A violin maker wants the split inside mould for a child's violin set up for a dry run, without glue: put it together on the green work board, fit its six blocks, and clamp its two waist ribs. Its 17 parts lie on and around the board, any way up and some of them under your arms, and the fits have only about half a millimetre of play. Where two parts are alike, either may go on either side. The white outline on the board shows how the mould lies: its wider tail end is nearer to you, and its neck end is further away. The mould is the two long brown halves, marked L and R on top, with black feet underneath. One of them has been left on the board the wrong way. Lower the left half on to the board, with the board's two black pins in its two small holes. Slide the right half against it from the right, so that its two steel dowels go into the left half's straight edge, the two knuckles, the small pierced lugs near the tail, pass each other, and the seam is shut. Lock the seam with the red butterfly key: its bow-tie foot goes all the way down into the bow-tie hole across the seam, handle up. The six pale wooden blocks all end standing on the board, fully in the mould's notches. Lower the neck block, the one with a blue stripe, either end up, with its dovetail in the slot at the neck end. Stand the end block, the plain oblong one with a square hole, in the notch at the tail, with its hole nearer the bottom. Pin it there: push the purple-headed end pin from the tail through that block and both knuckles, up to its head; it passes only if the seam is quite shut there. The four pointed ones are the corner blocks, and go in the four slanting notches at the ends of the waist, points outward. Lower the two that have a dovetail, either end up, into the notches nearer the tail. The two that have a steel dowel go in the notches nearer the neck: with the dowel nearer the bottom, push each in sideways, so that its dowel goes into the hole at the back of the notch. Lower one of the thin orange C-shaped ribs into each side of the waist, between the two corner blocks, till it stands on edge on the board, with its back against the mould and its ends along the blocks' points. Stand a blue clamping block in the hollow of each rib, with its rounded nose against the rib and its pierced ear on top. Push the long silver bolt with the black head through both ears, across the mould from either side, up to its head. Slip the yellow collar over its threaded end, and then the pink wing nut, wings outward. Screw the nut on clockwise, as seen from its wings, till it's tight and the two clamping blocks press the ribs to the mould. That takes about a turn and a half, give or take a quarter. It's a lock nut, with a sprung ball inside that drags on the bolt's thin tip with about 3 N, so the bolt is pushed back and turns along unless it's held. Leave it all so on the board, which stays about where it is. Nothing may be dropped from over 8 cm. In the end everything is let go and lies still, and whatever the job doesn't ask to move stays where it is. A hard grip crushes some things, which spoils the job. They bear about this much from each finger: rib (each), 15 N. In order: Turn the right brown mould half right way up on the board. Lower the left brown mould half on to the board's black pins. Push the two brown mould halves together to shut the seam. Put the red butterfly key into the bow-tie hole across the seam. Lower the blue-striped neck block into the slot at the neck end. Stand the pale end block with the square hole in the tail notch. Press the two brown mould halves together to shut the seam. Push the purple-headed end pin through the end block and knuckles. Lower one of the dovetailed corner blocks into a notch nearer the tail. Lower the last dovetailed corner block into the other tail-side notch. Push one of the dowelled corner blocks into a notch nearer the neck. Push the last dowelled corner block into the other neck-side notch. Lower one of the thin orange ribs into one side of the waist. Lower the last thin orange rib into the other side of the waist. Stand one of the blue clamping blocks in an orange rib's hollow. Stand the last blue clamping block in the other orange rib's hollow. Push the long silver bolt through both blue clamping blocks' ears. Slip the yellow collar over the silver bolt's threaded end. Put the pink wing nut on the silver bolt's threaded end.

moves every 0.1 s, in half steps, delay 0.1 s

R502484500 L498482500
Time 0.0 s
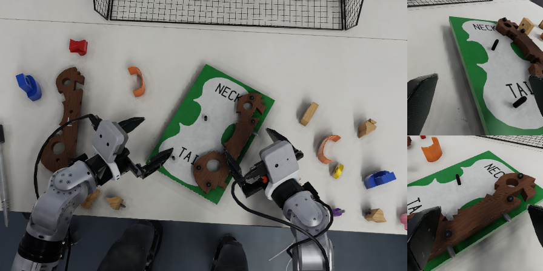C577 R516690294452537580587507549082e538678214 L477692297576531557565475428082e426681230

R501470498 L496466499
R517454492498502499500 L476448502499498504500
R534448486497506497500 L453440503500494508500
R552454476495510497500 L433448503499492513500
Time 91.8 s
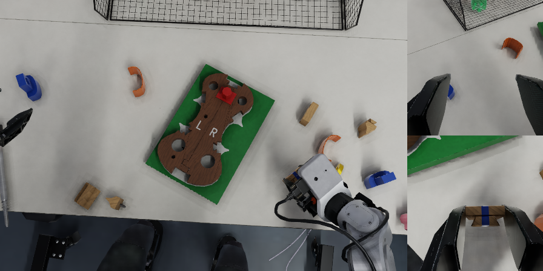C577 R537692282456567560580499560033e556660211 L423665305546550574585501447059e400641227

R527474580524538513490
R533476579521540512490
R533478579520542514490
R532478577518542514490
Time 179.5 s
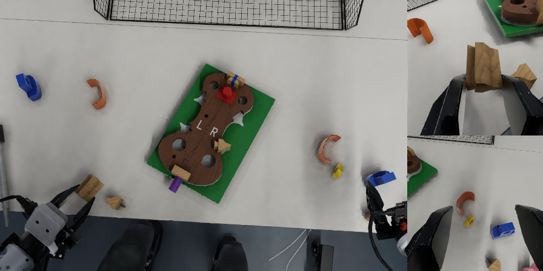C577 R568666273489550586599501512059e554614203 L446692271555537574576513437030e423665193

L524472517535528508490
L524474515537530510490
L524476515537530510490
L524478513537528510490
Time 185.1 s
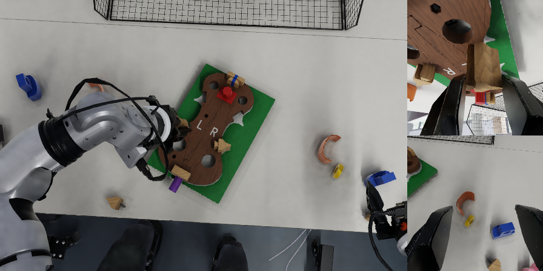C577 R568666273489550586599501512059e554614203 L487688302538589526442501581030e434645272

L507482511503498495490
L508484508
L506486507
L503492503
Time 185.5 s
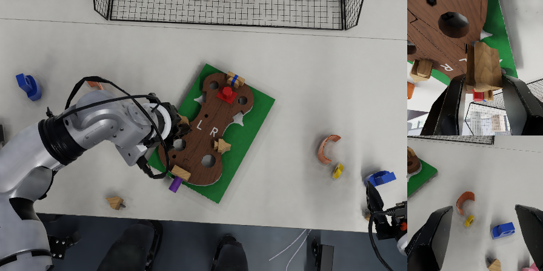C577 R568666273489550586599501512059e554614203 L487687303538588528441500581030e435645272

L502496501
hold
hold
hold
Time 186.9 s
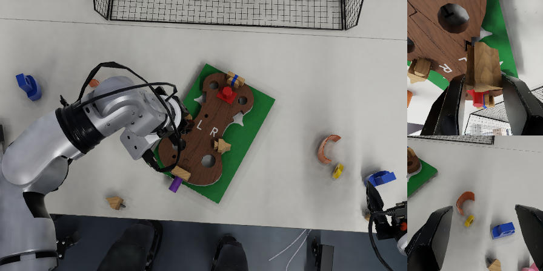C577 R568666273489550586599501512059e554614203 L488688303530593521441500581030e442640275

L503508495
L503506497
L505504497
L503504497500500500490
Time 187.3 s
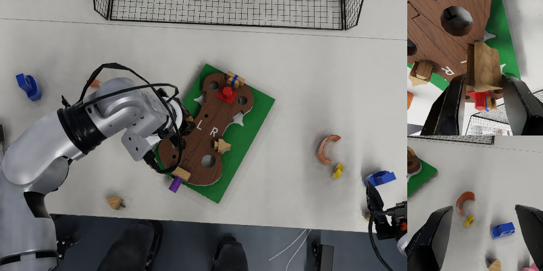C577 R568666273489550586599501512059e554614203 L489688303530593521442501581030e442640275

L501504498501500498490
L501504496506502492490e476498495
L499504494509500488490e463504492
L498508492511500485490
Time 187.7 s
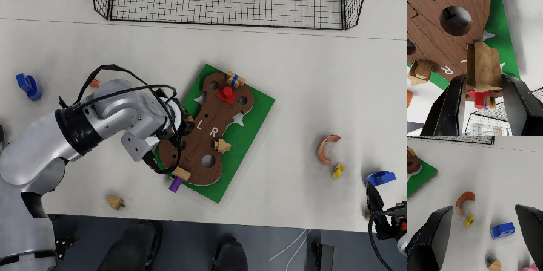C577 R568666273489550586599501512059e554614203 L488688303532592523441500581030e440640274

L500510490509502486490
L498510492506502490490
L499514494
L499514496
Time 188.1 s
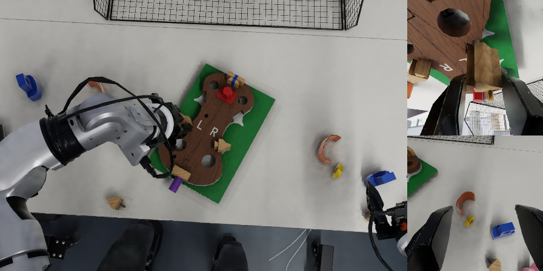C577 R568666273489550586599501512059e554614203 L488688303539587529441500581030e434641273

L497514497
L497514495
L497514495
L495512495
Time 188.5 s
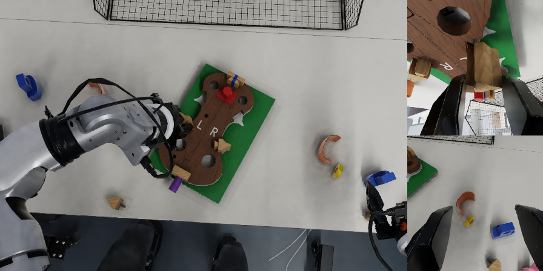C577 R568666273489550586599501512059e554614203 L488688303540587529441500581030e434641273

L495514495
L495514495
L497512495
L498500499
L500490500497502503490
L499490496
L497490497
L499494494
L500494498
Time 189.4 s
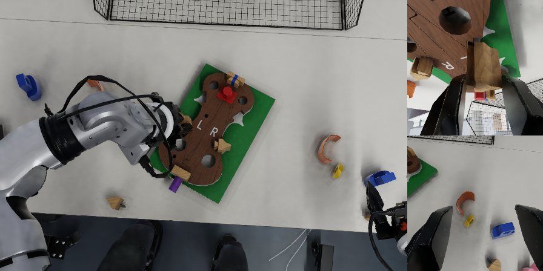C577 R568666273489550586599501512059e554614203 L488687303539588527442501582030e434641273

L502496500
L500496500
L500496500
L500496502
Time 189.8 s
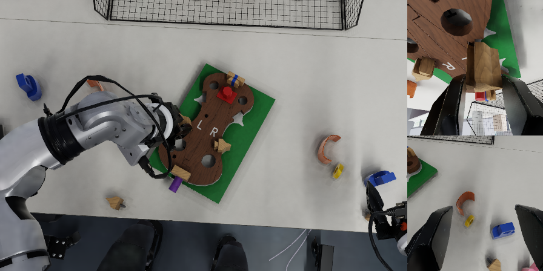C577 R568666273489550586599501512059e554614203 L488687302539588527442501582030e434640273

hold
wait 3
L498500500496500507490
L499502502491500514490
L498508500486500520490
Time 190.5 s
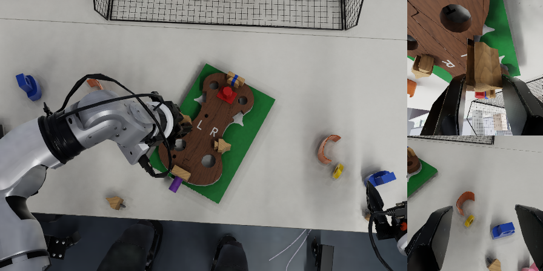C577 R568666273489550586599501512059e554614203 L488685303537589527443500582030e436639273

L496514499484498520490
L494516499489498515490
L492516500494498508490
L492514500
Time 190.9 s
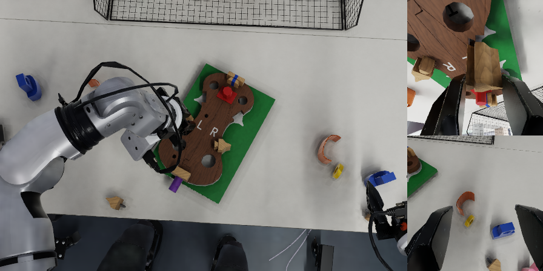C577 R568666273489550586599501512059e554614203 L489687303530593520442501582030e441638275

L494512501
L498512500
L500510500
L502508501
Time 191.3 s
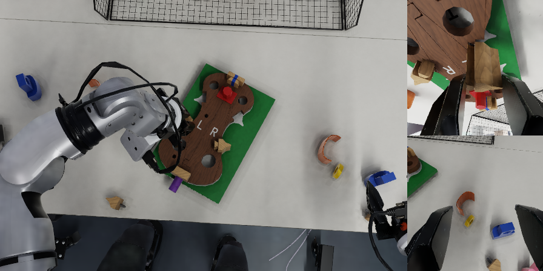C577 R568666273489550586599501512059e554614203 L489687303530593520442502582030e442638275

L504506501
L500506500502500501490
L498506500504500499490
L496504499508500492490e476500495
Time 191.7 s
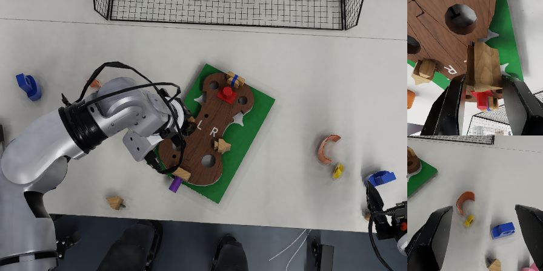C577 R568666273489550586599501512059e554614203 L489688303531593520442501582030e441638274

L496506499509500488490e466504494
L497508495509502486490
L500510490509504486490
L499510494506502490490
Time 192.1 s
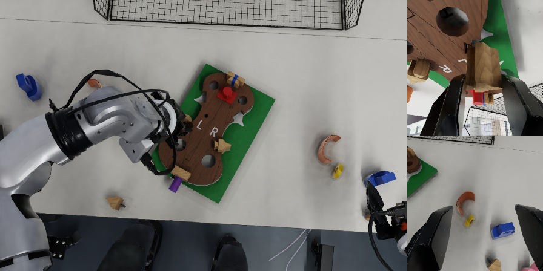C577 R568666273489550586599501512059e554614203 L488688303538589526441501581030e436639273

L499512494
L499512496
L499512496
L499512496
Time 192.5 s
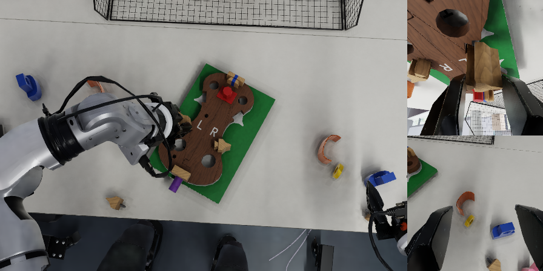C577 R568666273489550586599501512059e554614203 L488688303540587528442501581030e434640273

L499512496
L499512496
L499512496
L499512496
L499512494
L500502498
L500490500
L501490498
L503490495
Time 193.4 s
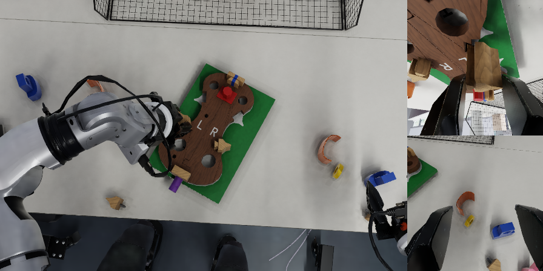C577 R568666273489550586599501512059e554614203 L488687303539588528442500582030e434639273

L503498493
L503498495
hold
hold
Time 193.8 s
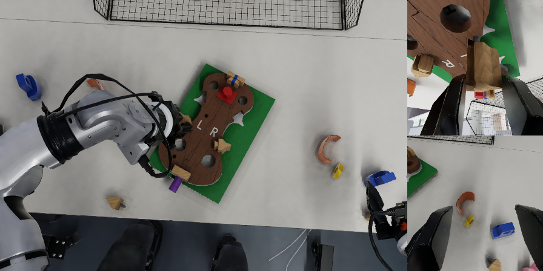C577 R568666273489550586599501512059e554614203 L488686303539588527442501581030e433639273

L500502498505502495490
L500502500511502487490
L498504500514502482490
L500502502516502482490
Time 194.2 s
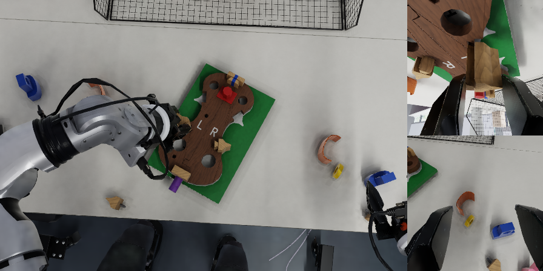C577 R568666273489550586599501512059e554614203 L487687302544585530442501581030e431640272

L502502501511502487490
L505504503508502492490
L502504501
L499506502
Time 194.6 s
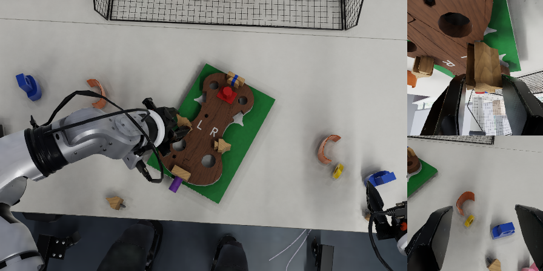C577 R568666273489550586599501512059e554614203 L487688302549580533443501582030e427642270

L498506499
L497506497
L497504495
L494504493
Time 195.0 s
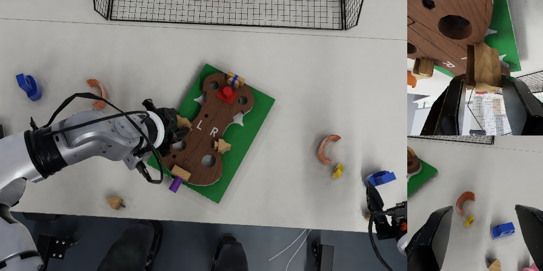C577 R568666273489550586599501512059e554614203 L487688302549580534443500582030e427642270

L497504495499500502490
L499504496497500505490
L501506498492500510490
L502508500487500515490
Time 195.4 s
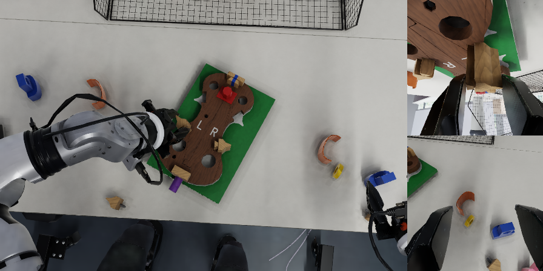C577 R568666273489550586599501512059e554614203 L487688302548581534443500582030e428642270

L500512502486500518490
L496514501486498518490
L494516501491498512490
L496514501493498506490
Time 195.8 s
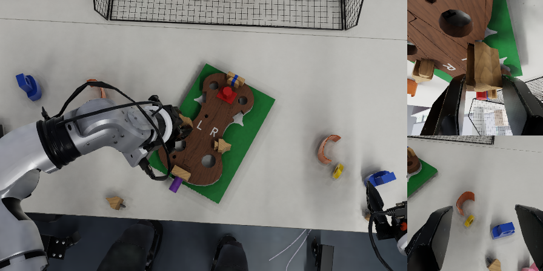C577 R568666273489550586599501512059e554614203 L488688303541587529443500582030e433640272

L496514499
L496514499
L495512497
L495512497
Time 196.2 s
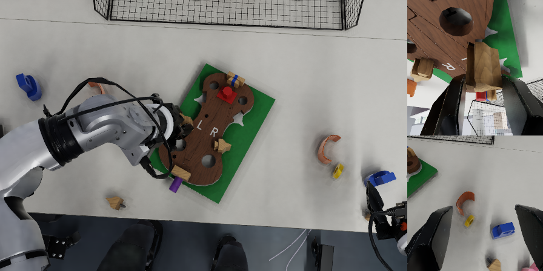C577 R568666273489550586599501512059e554614203 L489688303541587528442501582030e434640273

L495514495
L495514497
L495512497
L495512495
L498500499
L502490500
L498488499
L497488497
L497494497
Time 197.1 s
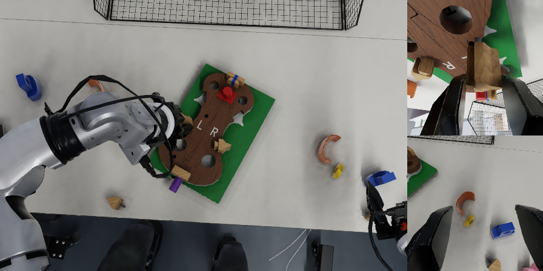C577 R568666273489550586599501512059e554614203 L488687303539588527443501582030e434639273

L498494500
L502496500
L502496500
L502496501
L502496500
L500496502
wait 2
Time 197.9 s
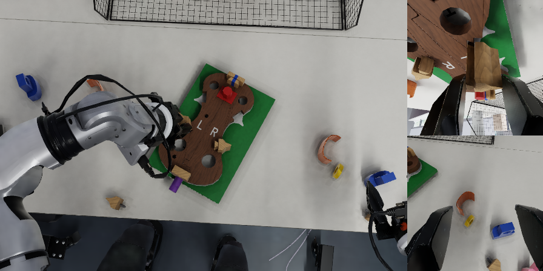C577 R568666273489550586599501512059e554614203 L488686303539588527442501582030e434639273

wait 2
L500504498
L499506496
L499510496
L499512496
L500512498
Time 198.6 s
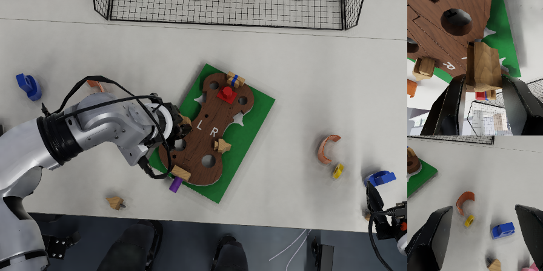C577 R568666273489550586599501512059e554614203 L488687302540588527442501582030e433639273

L500512500
L498512500
L498514500
L500512498
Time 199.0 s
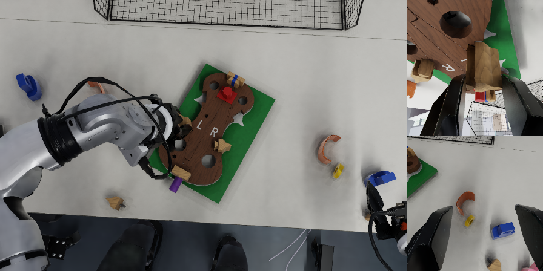C577 R568666273489550586599501512059e554614203 L488688303540587527442501581030e433640273

L500510498
L498508499
L498508499
L498508499
L498508499
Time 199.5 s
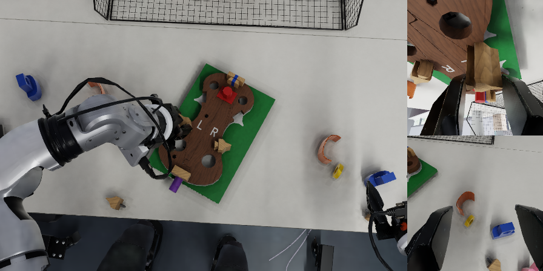C577 R568666273489550586599501512059e554614203 L488688303540587527442501582030e433640273

L500506498
L500504498
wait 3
L500506500
L500510500
L500514500
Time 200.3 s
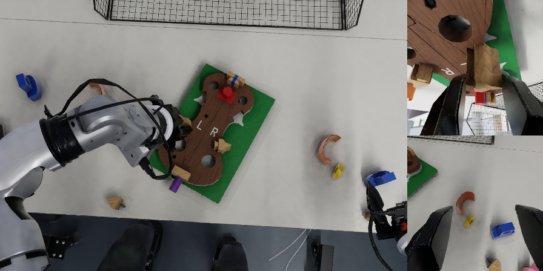C577 R568666273489550586599501512059e554614203 L488689302540588527442501582030e434640273

L500514500
L500516500
L500516500
L500514500
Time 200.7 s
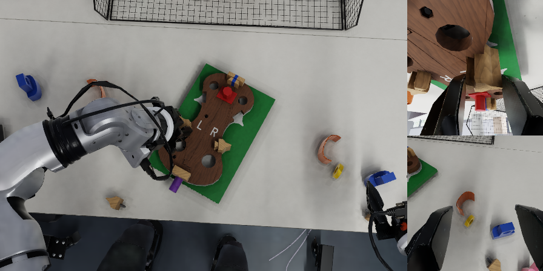C577 R568666273489550586599501512059e554614203 L488692302540588527442501582030e434642273

L500512500
L500508500
L500506498
L500500500
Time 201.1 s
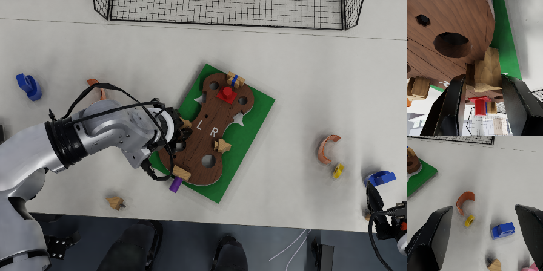C577 R568666273489550586599501512059e554614203 L488693302540588527442501582030e434643272

hold
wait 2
L500500500500500500518
L500500498500500500518
L502500500500500500513
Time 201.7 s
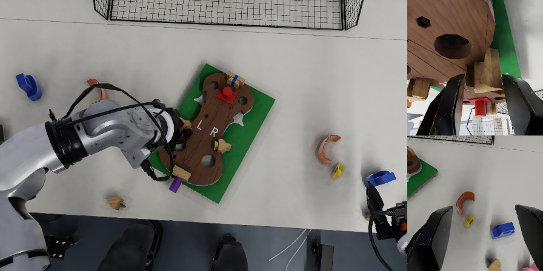C577 R568666273489550586599501512059e554614203 L488694302539588527442501582045e434643272

hold
hold
hold
hold
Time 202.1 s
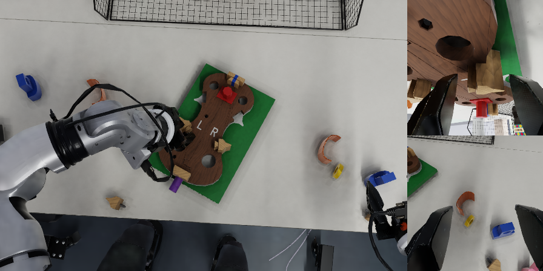C577 R568666273489550586599501512059e554615203 L488694302539588527443501582046e434642272

R504512493491488496481 L496482499
R511526485484478491481 L490466494
R511524487486482493488 L492470492
R509522486486482493500 L493472489497500495500
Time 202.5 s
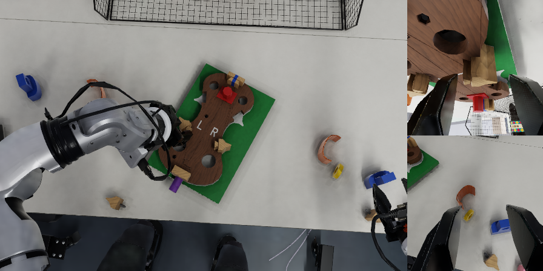C577 R569669271484554583598500519041e555616203 L486691302539588528442500581046e432641272

R507518488486482493500 L492474492496498491500
R507522488486480493500 L488470494497498488500
R508516490490486494500 L496476493498500490500
R506514490492488494500 L496486493495498489513
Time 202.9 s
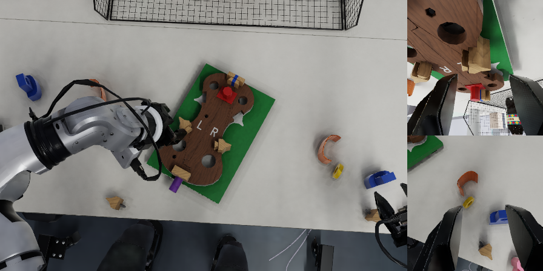C577 R570672269477561576595498530040e556618204 L484686302542586528441503580046e429639271

R506512492492488494500 L497492495494496485513
R506514492490486494500 L495492497494494483508
R506514492490488494500 L497490497494496481500
R506512492490488494500 L498490499495496481500
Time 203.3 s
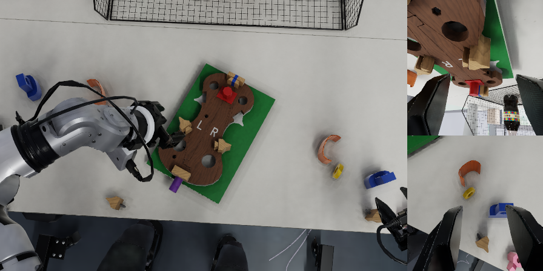C577 R571675268474565572593497536040e557620205 L483686301547584526439510579059e426639269

R505506495495490497500 L498494499497498486500
R504502499498494499500 L500494500501498494500
R500496502 L502496501
R499496504
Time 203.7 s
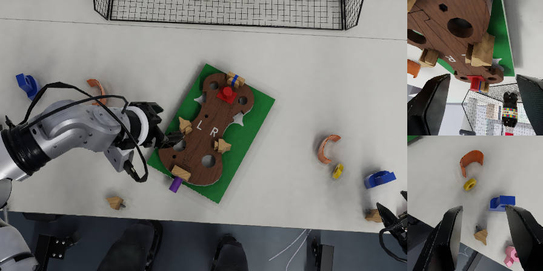C577 R572676266472568568591497541040e558622205 L482685301552581526438515577059e423640268

R499496504
R499496504
R499498502
hold
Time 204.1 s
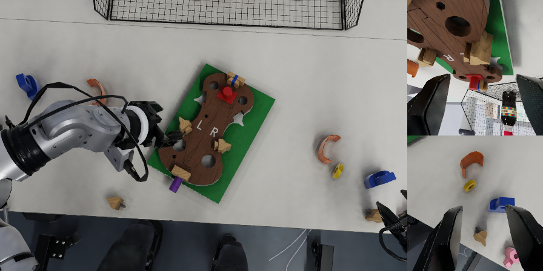C577 R572676267472568568591497541040e558622205 L482685301552581526438515577059e423640267

R504512493493490496500 L492496500494494485500
R509524486484478491500 L484494500489488472500
R517534477479470488500 L478488503489484461500
R521536475476470485500 L486482503490484457500
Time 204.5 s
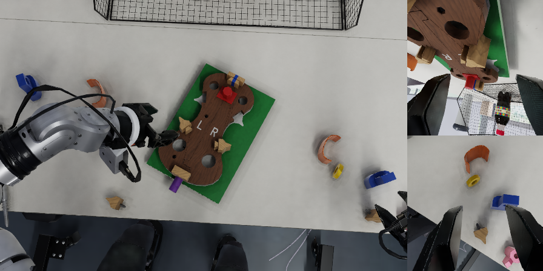C577 R572679265466572560586498551040e559625207 L479685301560576526436527572059e419641264

R522536472476470485500 L486480503490482457500
R522536470476468485500 L486480503488482458500
R522536470476468485500 L484480504489480460500
R522536470476468485500 L483480506487478460500
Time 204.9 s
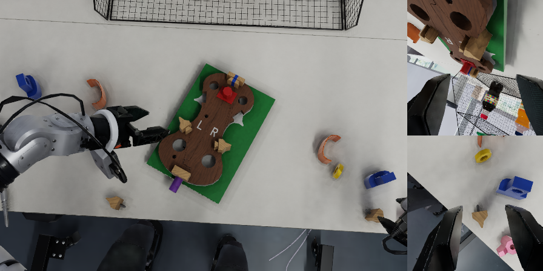C577 R574685262462581545576499565040e561631210 L476684301572564528436545562059e413642259

R517522477483480490500 L481480506487476462500
R511512485490490494500 L483480506487476462500
R506502490495498497500 L481480506485476462500
R499502496 L481480505485476462500
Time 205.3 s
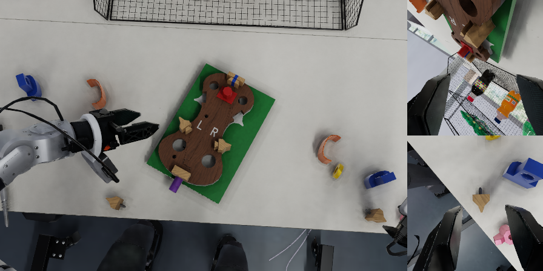C577 R577688259462586534568501573040e561635213 L472682301580548534441566546059e409642254

L477482505484474465500
L475484506484472465500
L477482505482474465500
L475484506482472465500
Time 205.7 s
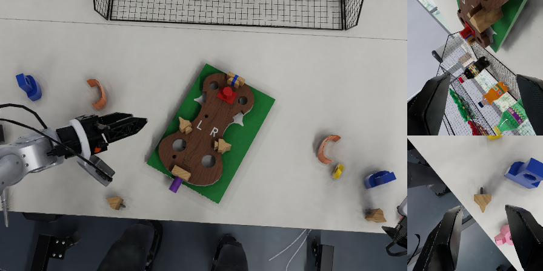C577 R576688259462586533568502574040e561635213 L468681302583536543450581529059e407641250

L475484506480472468500
L474486504480472468500
L474486504480472468500
L474488504478472468500
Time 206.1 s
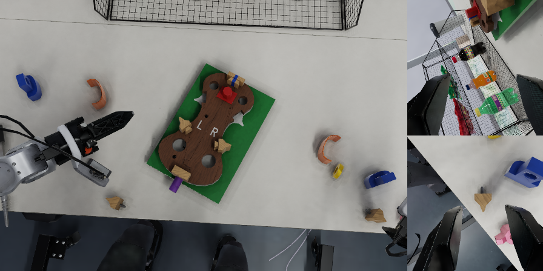C577 R577688259462586533568502574040e561635213 L463679302581526553463592511059e405640247

L472488504477472471500
L472490504477472471500
L472492502477472471500
L472492502475472471500
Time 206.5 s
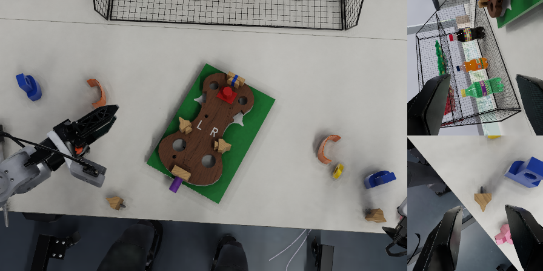C577 R577688259462586533568502574040e561635213 L459677303575520563479598494059e404638245

L470492503475472471500
L469492501473472471500
L469492501473474471500
L469494499473474471500
